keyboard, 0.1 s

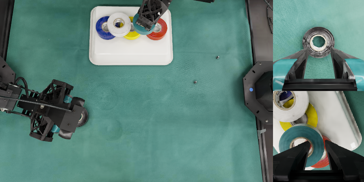R 54 569 351, -21 97 12, 46 -1 89, 21. L -176 604 43, 29 95 -10, -31 0 -95, 39. Camera 678, 3 98 19, 100 -3 0

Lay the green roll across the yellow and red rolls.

R> x12 L> f3 s3
